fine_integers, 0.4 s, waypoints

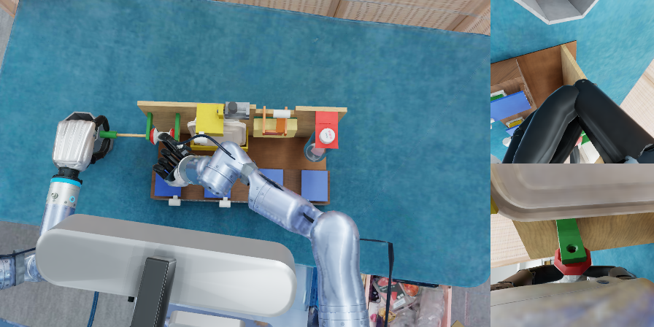R 418 184 182, 80 57 -16, -17 -4 -98, 18, tips -14 95 110, -33 108 140, -35 76 91, -47 74 74, -60 69 60. L 405 306 184, 41 -46 -78, 91 12 41, 15, tips 7 97 112, 29 107 142, 31 83 91, 43 85 73, 56 79 58. Camera 228 -37 1107, 17 3 -98, 16 -99 0
41773,18401,18201,-15483,8691,-6460,1824,-1413,9544,11045,-3290,10846,13993,-3472,7626,9089,-4713,7419,7441,-6045,6939,5996,40504,30584,18415,17394,17592,-518,1464,661,9691,11199,2915,10707,14242,3060,8327,9079,4302,8464,7280,5637,7872,5817

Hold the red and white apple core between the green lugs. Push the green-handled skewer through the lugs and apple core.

41776,18400,18205,-15477,8698,-6458,0,-1414,9543,11052,-3284,10803,13973,-3469,7627,9084,-4713,7419,7440,-6045,6939,5994,40637,29231,18368,17387,17553,-580,0,663,9688,11211,2912,10682,14229,3060,8327,9079,4302,8464,7280,5637,7872,5816
